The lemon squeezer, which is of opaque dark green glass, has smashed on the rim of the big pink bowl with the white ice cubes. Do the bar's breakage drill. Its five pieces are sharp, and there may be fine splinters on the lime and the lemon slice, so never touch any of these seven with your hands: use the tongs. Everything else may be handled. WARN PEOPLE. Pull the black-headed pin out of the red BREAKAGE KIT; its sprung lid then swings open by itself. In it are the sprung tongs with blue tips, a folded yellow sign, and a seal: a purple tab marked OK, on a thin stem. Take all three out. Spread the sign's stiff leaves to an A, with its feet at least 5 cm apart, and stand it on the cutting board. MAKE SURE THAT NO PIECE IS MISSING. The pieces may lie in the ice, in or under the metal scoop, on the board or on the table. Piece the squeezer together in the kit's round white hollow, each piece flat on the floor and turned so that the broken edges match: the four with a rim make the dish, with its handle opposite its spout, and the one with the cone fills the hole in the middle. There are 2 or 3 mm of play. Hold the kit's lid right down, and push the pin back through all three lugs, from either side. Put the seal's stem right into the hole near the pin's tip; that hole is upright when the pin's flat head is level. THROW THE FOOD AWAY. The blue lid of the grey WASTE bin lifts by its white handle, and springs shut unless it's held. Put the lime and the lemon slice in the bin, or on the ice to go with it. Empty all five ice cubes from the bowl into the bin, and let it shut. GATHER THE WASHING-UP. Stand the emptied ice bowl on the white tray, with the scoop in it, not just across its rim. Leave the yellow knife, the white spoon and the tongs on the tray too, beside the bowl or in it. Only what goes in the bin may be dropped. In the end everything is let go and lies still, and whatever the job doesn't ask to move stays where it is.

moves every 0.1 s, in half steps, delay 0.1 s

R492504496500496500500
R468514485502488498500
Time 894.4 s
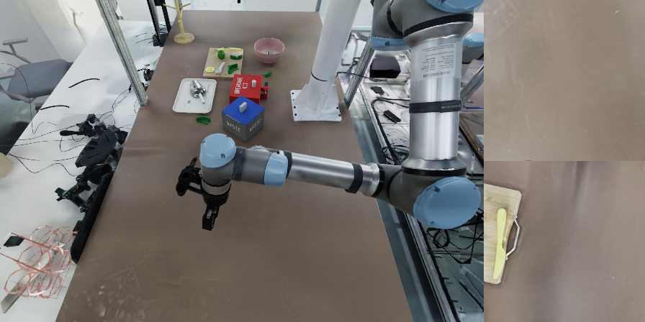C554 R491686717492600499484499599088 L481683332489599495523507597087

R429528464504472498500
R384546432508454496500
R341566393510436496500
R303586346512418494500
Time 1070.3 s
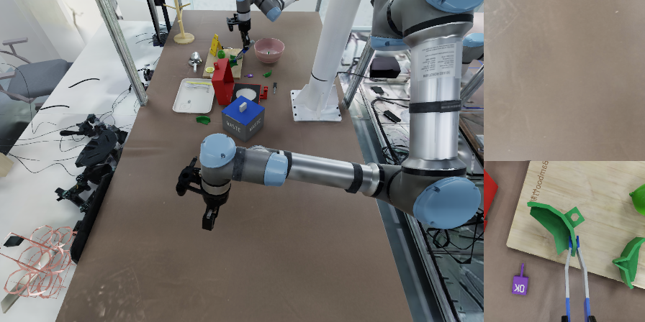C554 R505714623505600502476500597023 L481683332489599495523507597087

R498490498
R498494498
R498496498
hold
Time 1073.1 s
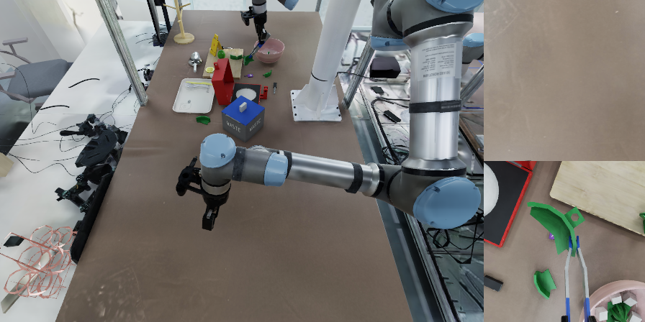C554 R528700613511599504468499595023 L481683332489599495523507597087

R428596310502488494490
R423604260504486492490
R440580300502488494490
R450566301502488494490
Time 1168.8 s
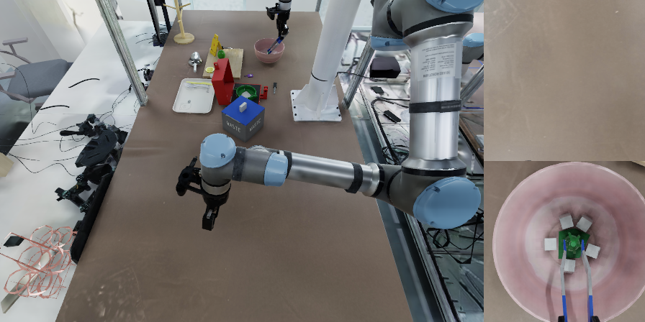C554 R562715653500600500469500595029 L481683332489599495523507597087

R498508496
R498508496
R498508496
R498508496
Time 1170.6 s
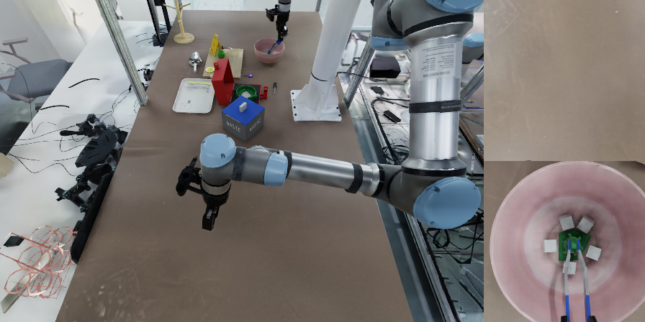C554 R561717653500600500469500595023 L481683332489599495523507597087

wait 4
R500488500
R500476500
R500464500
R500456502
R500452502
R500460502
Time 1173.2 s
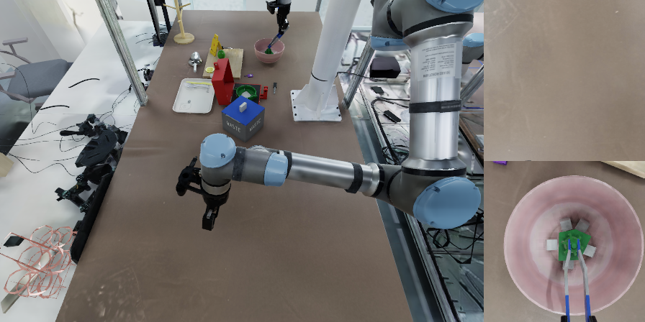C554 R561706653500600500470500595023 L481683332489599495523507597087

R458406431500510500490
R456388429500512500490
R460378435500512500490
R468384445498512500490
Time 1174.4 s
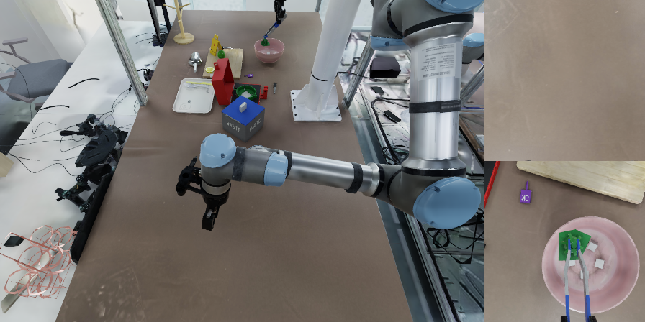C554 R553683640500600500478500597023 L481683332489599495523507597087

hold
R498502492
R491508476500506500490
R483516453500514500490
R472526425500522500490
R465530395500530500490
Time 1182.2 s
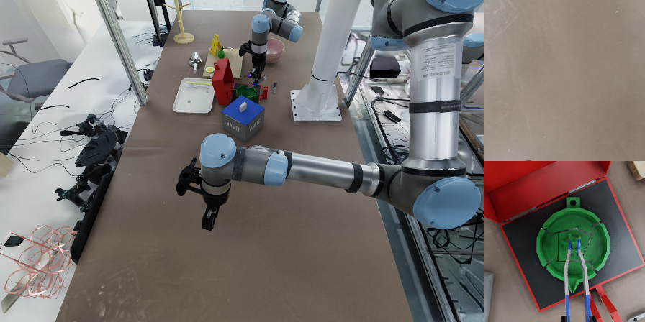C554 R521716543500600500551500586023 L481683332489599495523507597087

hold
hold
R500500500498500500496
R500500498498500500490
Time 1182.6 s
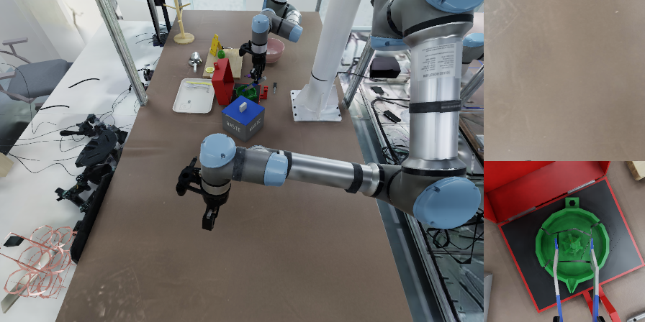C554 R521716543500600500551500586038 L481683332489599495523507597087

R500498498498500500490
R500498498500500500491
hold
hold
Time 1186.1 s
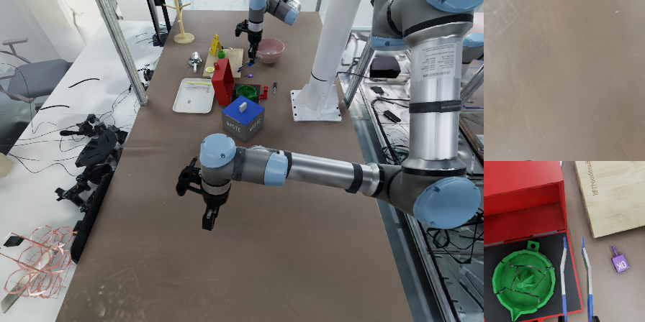C554 R514704576495600500528501596028 L481683332489599495523507597087

R496482564502486504500
R499490534502492502500
R498496516
R498498508
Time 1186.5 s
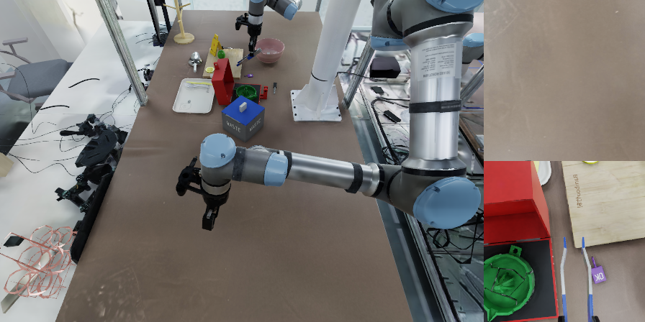C554 R514702586494600501521501598028 L481683332489599495523507597087

R500500504
hold
R478512511500498500500
R421538534500490502500
R348568573502480504500
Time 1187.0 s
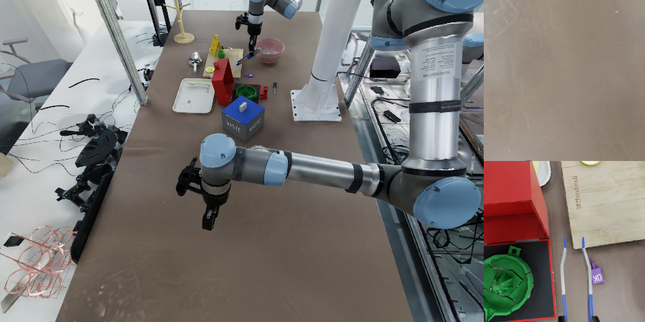C554 R513702587493600501520501598028 L481683332489599495523507597087

R285592617502472506500
R315578606502476506500
R310576628502476506500
R345560617500480504500
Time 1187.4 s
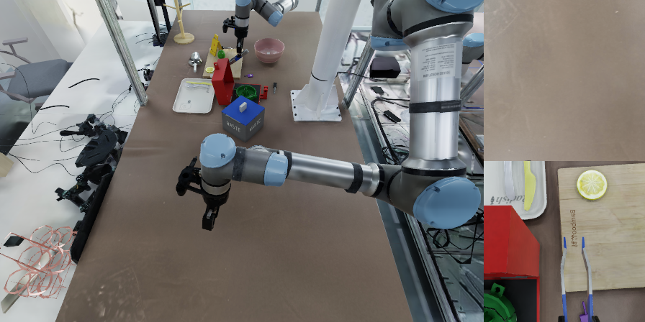C554 R493710597491600501511500599028 L481683332489599495523507597087

R389542589500486502500
R428526560500490502500
R461516535
R481508519
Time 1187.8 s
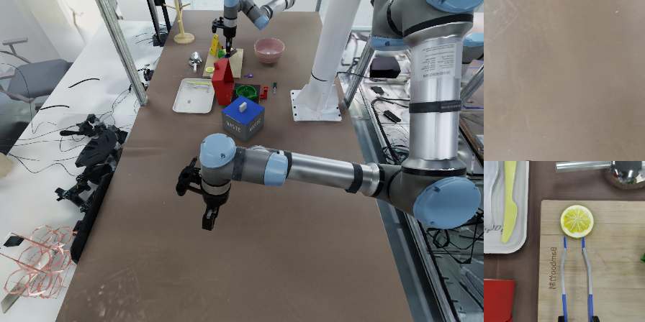C554 R478716608490599500504500600028 L481683332489599495523507597087

R492506510
R496504506
R498502504
hold
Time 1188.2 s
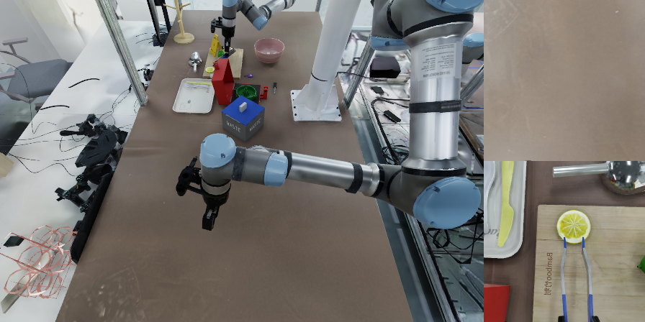C554 R476716609489599500503500600029 L481683332489599495523507597087

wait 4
R494510502500500500516
R488516500500500500516
R484522500500500500516
R480522499500500500515
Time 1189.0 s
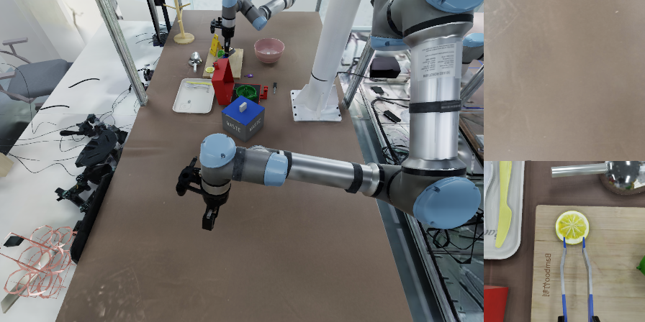C554 R475718610490599500503500600036 L481683332489599495523507597087

R480522497
R484516496
R486514496
R486514498
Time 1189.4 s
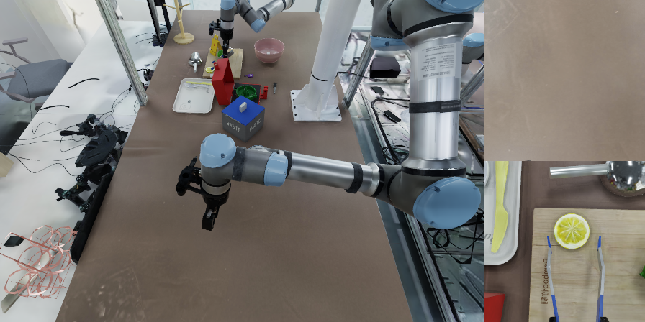C554 R473720610490599500503500600045 L481683332489599495523507597087

R488514498
R488514498
R488512496
R490512496
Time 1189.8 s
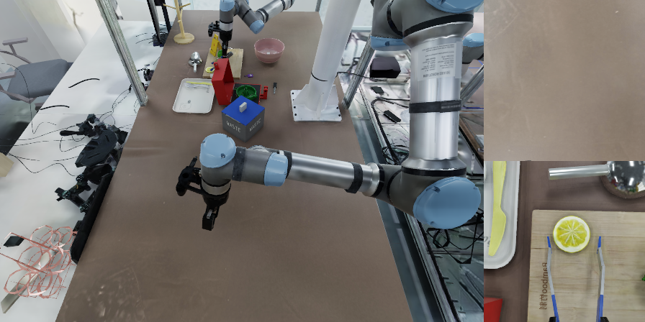C554 R472722610490599501503500600045 L481683332489599495523507597087

R490510496
R490510496
R492508496
R492508496
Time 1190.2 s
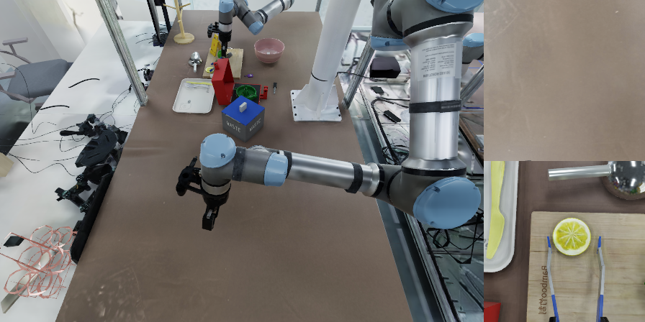C554 R471724610490599501503500600045 L481683332489599495523507597087

R494506496
R494504496
R496504496
R496504496
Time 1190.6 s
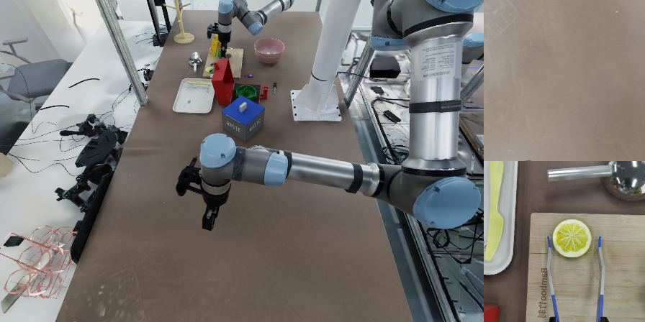C554 R470725610490599500503500600045 L481683332489599495523507597087

R496504496
R496504496
R496506496
R496506496
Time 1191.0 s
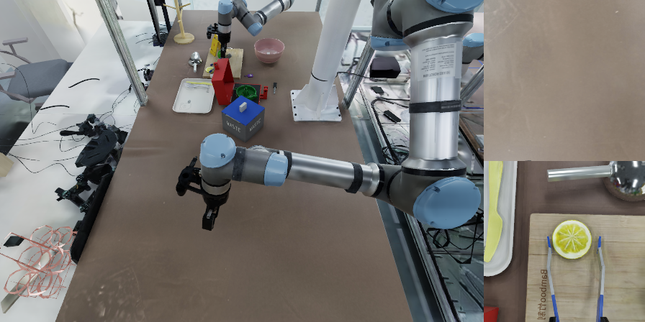C554 R470726611490599500503500600045 L481683332489599495523507597087

R496506496
R496506496
R496506494
R498504494
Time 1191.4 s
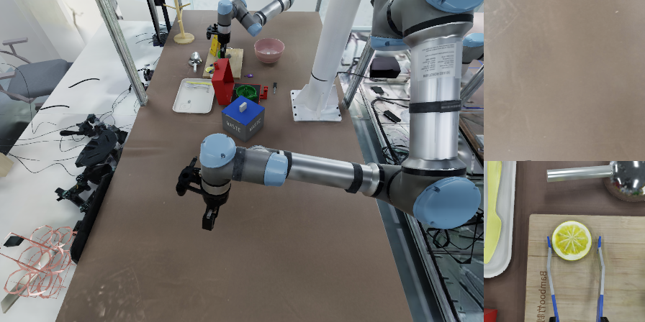C554 R469726611490599500503500600045 L481683332489599495523507597087

R498502494
R500502494
R500500494
R500500496
R500500496
R500500496
R500500496
R500500494
R500500494
R502500496
R502500496
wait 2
R502502496
R502504496
R502504496
R502506496
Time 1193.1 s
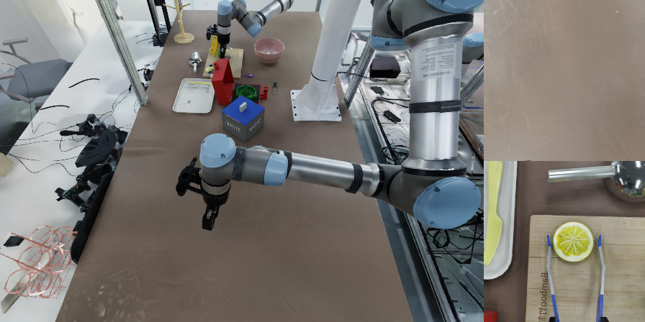C554 R469727610489599500503500600045 L481683332489599495523507597087

R502504498
R502504498
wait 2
R502502500500500500493
R502502500500500500493
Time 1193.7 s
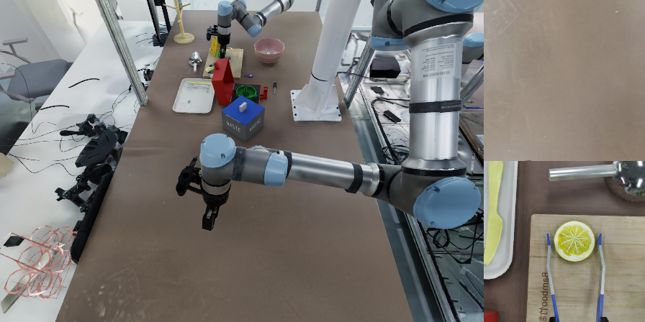C554 R469727610489599500503500600045 L481683332489599495523507597087

R500500500500500500493
hold
hold
hold
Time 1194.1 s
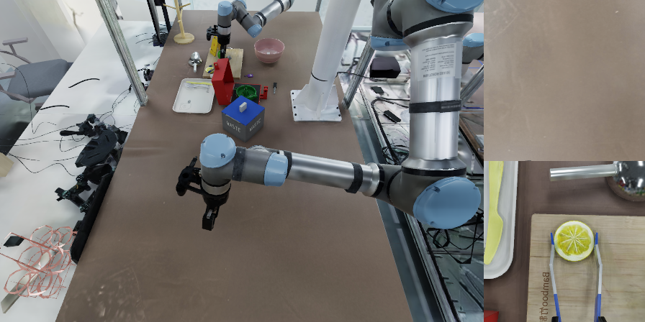C554 R469728610489599500503500600040 L481683332489599495523507597087

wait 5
R500490500
R500478500
R500466500
R500454498
R500450498
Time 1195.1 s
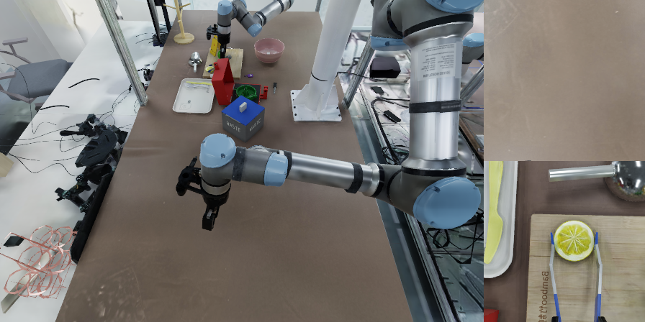C554 R469726610490599500503500600040 L481683332489599495523507597087

R500456498
R500460498
R498462498
R498470498
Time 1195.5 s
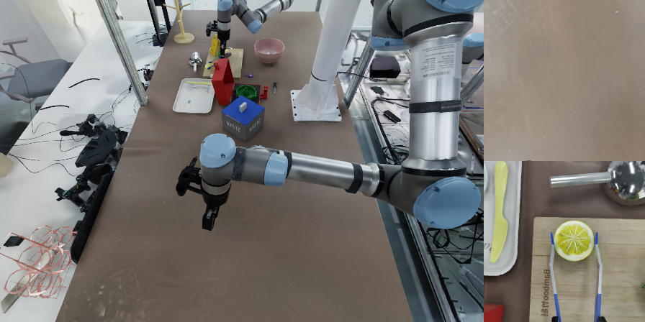C554 R469721610490599500503500600040 L481683332489599495523507597087

R498478498
R498486498
R500492498
R500494498
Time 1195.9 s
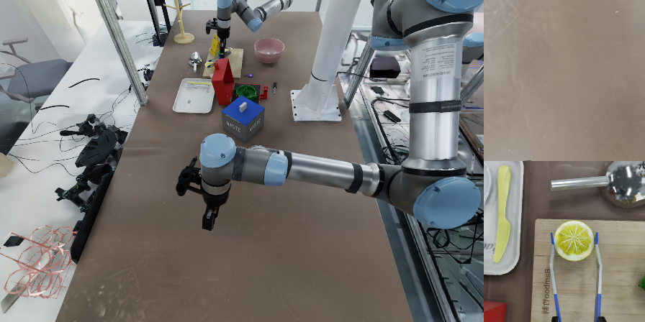C554 R469718610490599500503500600040 L481683332489599495523507597087

hold
hold
hold
hold
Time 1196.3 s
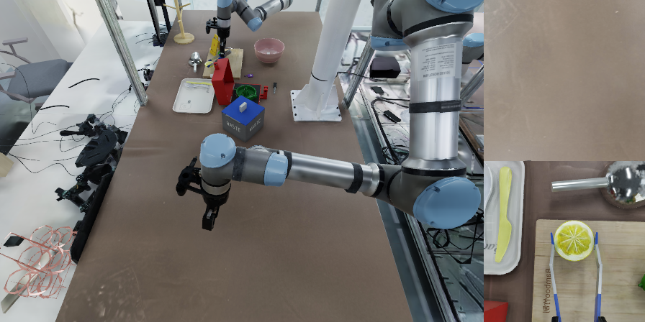C554 R469717610489599500503500600040 L481683332489599495523507597087

hold
R514502508
R557498528500500494500
R620490558500500490500
R693476590499500482500
R754452614499500478500
R713456596499500480500
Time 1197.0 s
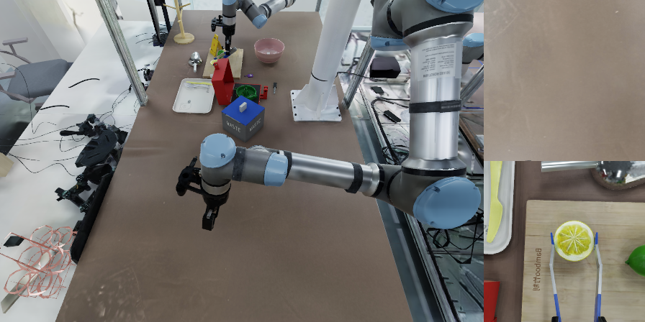C554 R481716616493600500503500600040 L481683332489599495523507597087

R739430601499500478500
R749408598499500478500
R698420576499500482500
R702404572499500482500
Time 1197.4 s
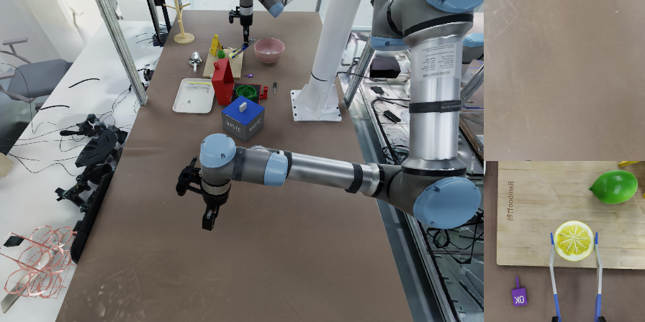C554 R509708628502600499503501600040 L481683332489599495523507597087

R682402560500500484500
R652414549500500486500
R609436535500500490500
R569460522500500494500
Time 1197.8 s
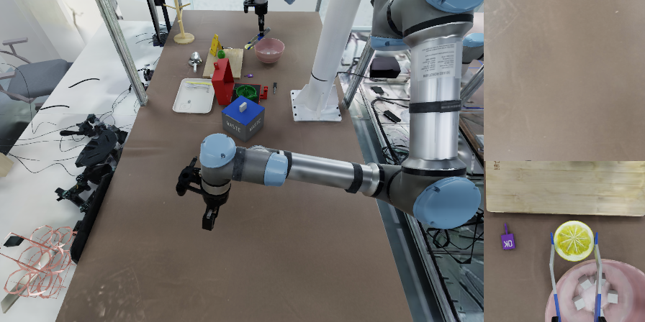C554 R531697636508600499503501600040 L481683332489599495523507597087

R538480511
R520492505
R510498504
R506500502
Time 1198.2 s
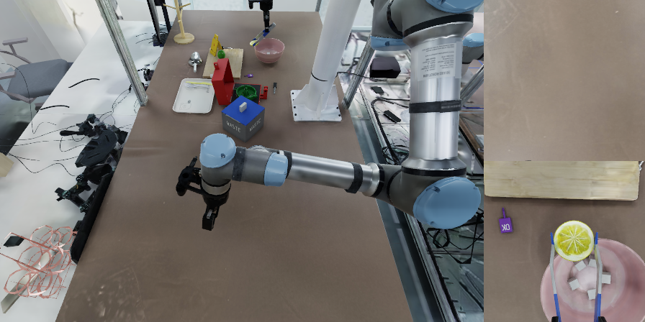C554 R537693637510600499503501600040 L481683332489599495523507597087

hold
R516506506500500498500
R551520518500500494500
R595532537502500490500
R632538552502500488500
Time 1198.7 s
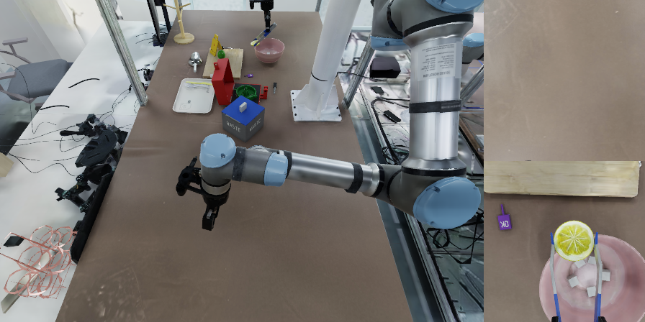C554 R540694638511599499503501600040 L481683332489599495523507597087

R646532560502500486500
R628522554502500488500
R591512539500500492500
R557504526
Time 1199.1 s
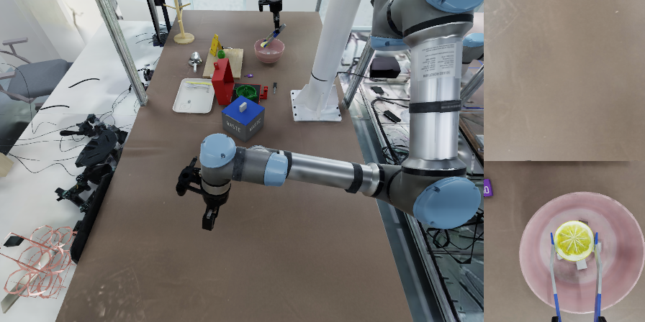C554 R555698644516599499503500600040 L481683332489599495523507597087

R530502513
R514500508
R506500504
R504500502
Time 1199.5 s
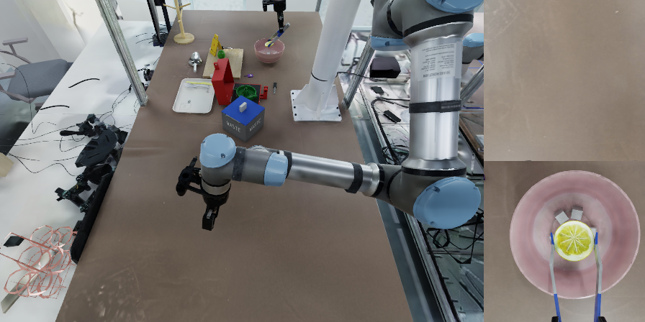C554 R560699647517598499503500600040 L481683332489599495523507597087

hold
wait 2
R498536502
R498598502
R500632504
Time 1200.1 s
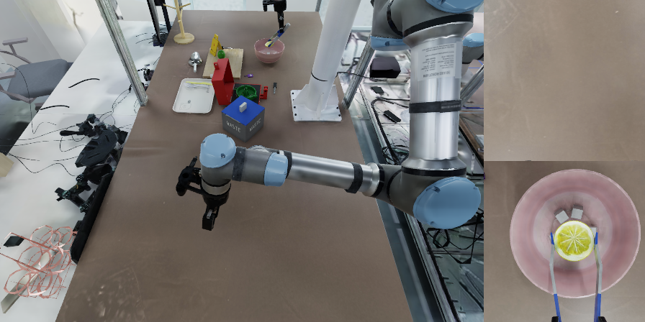C554 R561700647517598499503501600040 L481683332489599495523507597087

R500616500
R502584500
R502548500
R500526500
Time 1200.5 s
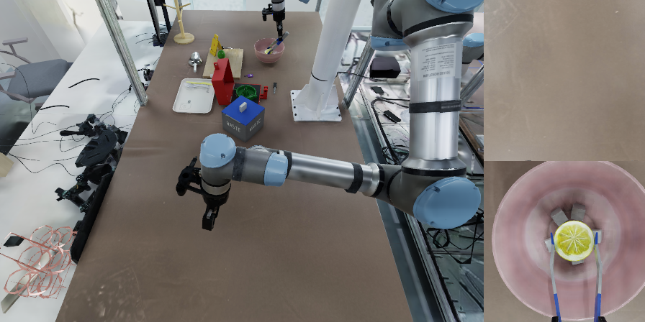C554 R561713647517598499503500600040 L481683332489599495523507597087

R500512500
R498506500
R498504500
hold
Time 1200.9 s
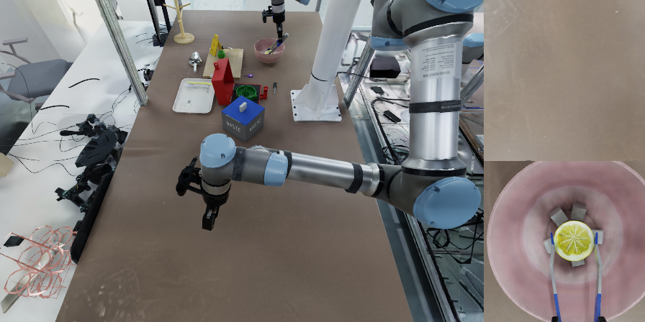C554 R561715647517598499503500600040 L481683332489599495523507597087

R500502500500500500504
R500502500
hold
hold
hold
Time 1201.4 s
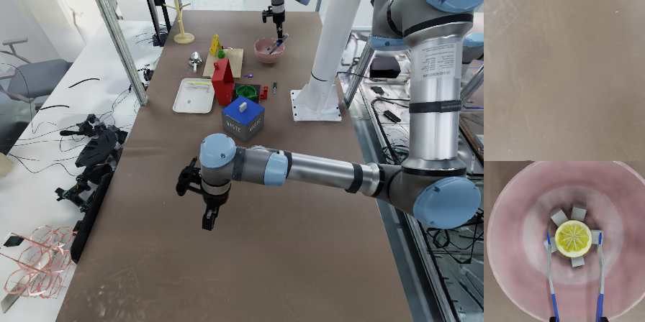C554 R561715647517598499503500600044 L481683332489599495523507597087

hold
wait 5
R498488498
R498476498
R500466498
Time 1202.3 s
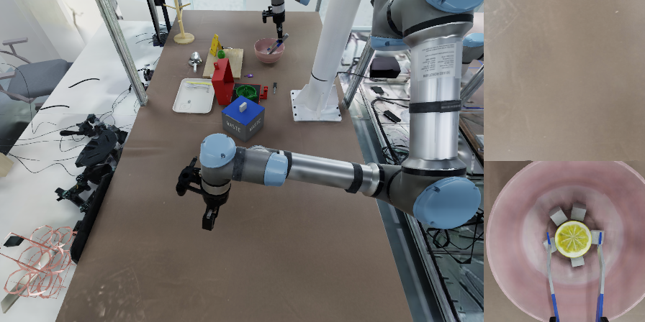C554 R561715647517598499503500600044 L481683332489599495523507597087

R500458500
R500454502
R500460502
R500472502
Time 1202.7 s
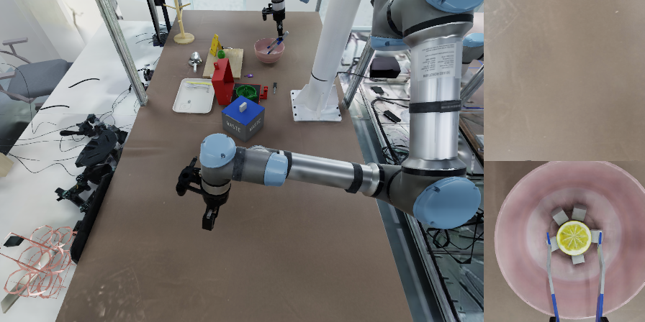C554 R561711647517598499503501600044 L481683332489599495523507597087

R500482502
R500490502
R502494502
R502496502
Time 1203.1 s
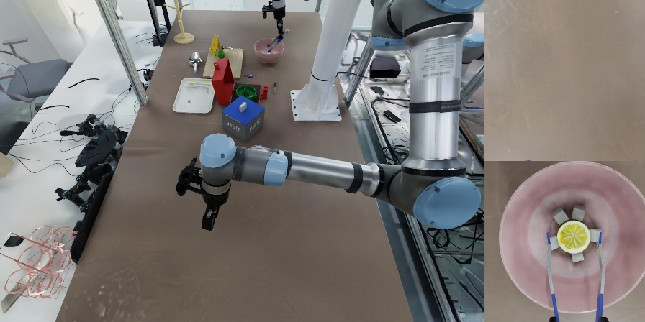C554 R560708647517598499503501600044 L481683332489599495523507597087

R502498502
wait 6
R492496496502502500500
R474486489502510502500
R447468480504520502500
R419446468506532504500
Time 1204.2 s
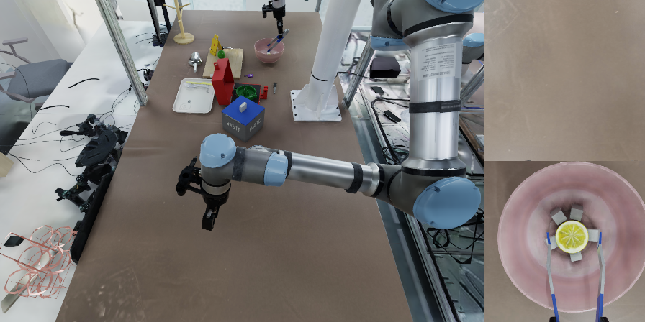C554 R560707647517599500505500600044 L481683332489599495523507597087

R397424463506542504500
R385406462506550506500
R385394464504550506500
R397396471502548506500
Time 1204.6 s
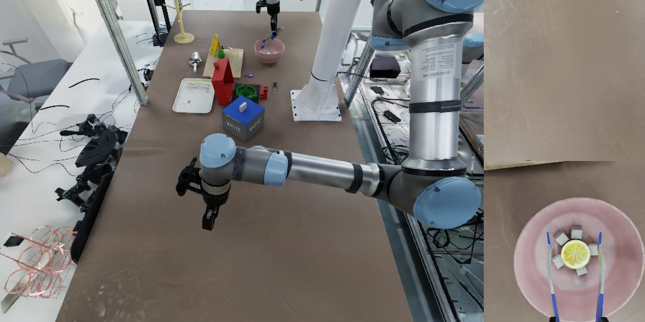C554 R549700643516599500520497598044 L481683332489599495523507597087

R419412478502538504500
R448438486500526502500
R468462491500514502500
R484480494500508502500
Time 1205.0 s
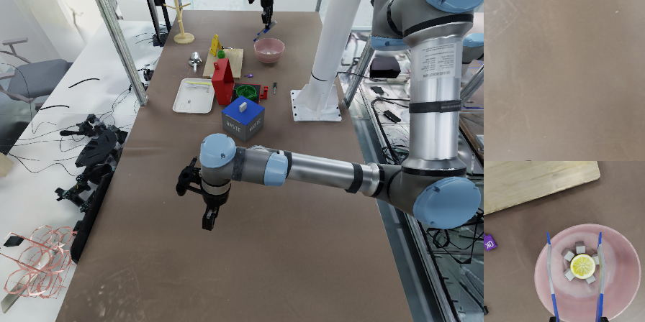C554 R539689640514599498536497593044 L481683332489599495523507597087

R492490498
R496494498
R496496500
R496498500
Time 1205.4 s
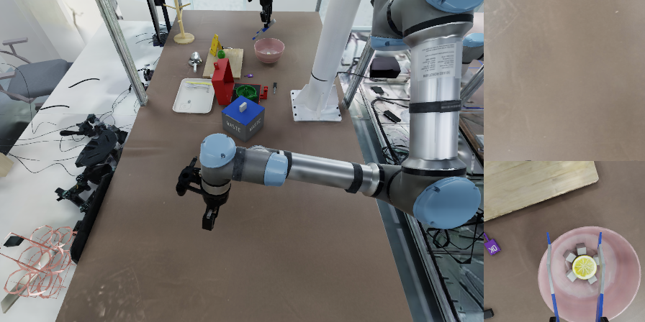C554 R537688639513599498538497592044 L481683332489599495523507597087

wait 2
R492502498500502500500
R476512493500510500500
R450528488502522502500
R419544478504538502500
R385560470504554504500
